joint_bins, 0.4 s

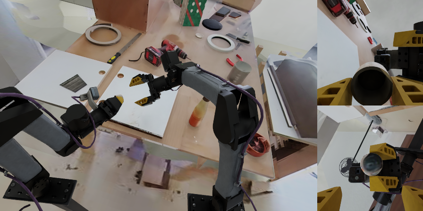R joints 29 119 98 -42 -61 89, 337 45 185, -24 87 -43, -77 -44 -47, 62. L joints -33 93 13 80 0 -60, 312 107 155, 84 -54 0, -27 -42 87, 36. Camera -119 -17 706, 62 -5 -78, 8 -99 13

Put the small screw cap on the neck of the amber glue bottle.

138 130 118 158 130 150 171 127 128 128 128 127 128 54
